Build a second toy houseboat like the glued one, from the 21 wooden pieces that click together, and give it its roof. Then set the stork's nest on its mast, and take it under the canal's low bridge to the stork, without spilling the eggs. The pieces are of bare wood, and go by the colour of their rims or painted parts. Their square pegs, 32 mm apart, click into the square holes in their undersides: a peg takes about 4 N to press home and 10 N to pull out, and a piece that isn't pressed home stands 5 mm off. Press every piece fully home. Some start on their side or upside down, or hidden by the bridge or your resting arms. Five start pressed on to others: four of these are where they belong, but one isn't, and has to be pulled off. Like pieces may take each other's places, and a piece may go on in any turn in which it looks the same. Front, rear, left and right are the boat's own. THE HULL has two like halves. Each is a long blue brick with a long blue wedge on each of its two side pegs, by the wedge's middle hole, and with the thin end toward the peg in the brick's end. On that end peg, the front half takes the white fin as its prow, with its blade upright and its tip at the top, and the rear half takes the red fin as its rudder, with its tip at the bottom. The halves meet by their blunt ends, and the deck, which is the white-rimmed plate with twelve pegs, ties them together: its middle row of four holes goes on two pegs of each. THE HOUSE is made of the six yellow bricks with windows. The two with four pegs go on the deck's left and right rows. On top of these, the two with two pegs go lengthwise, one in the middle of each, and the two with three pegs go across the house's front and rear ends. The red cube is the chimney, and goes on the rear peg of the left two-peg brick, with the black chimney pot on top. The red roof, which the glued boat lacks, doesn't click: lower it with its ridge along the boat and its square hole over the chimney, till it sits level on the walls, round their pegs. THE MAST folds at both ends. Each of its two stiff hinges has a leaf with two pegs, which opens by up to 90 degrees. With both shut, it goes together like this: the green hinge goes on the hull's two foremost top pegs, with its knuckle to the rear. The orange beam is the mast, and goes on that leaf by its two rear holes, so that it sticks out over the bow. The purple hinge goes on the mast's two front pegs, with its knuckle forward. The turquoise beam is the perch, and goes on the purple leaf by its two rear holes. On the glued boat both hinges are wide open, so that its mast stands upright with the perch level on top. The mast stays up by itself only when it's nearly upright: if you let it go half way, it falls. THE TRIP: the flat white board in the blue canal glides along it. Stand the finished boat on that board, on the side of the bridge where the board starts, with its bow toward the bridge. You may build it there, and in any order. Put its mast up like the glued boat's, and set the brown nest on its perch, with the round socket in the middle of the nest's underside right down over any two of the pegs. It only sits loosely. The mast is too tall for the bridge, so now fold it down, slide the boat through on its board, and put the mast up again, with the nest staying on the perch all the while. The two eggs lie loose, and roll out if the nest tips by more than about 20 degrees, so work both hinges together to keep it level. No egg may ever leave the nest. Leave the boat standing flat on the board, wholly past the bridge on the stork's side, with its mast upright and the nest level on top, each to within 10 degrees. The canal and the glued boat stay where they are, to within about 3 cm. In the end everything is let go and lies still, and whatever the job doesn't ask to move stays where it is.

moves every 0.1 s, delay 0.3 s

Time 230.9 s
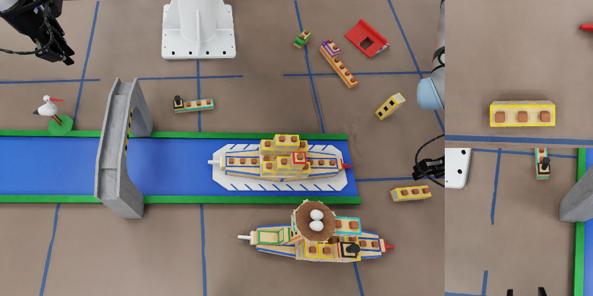C564 R409651383526596504517499401029 L646676315501600500401501490057

hold
hold
hold
hold
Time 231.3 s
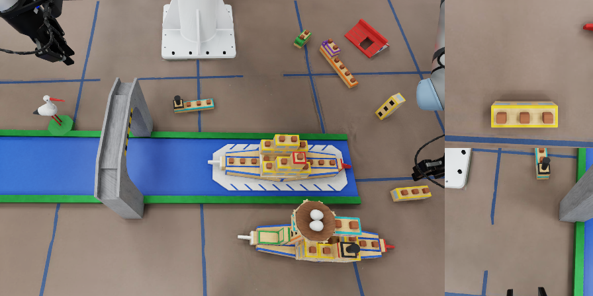C564 R409651383526596504517499401029 L647677315501600500401501489057

L499500500500500500530
L499500500500500500530
L500504496500500500530
L500509492500500500529
L501521484500500501517
L502531478
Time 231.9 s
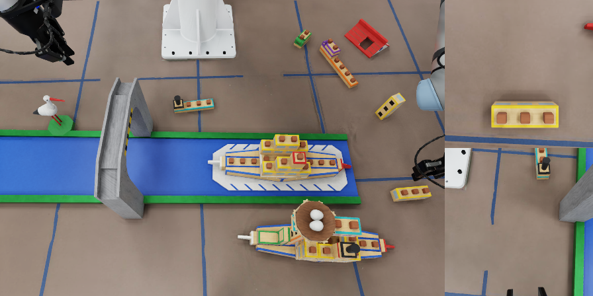C564 R409651383526596504517499401029 L647677315501600500401501489070

L502538480
L502541484
L501535490
L501529495
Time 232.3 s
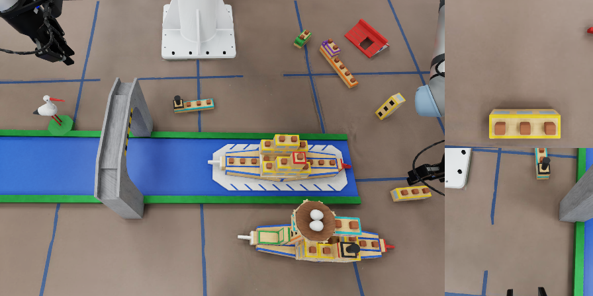C564 R409651383526596504517499401029 L647681312501600500401501489087

L500519497
L500512499
L500506499
L500503500
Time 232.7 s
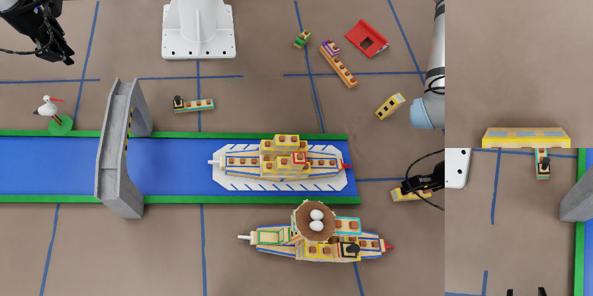C564 R409651383526596504517499401029 L647690309500600500401500489087

hold
hold
hold
hold
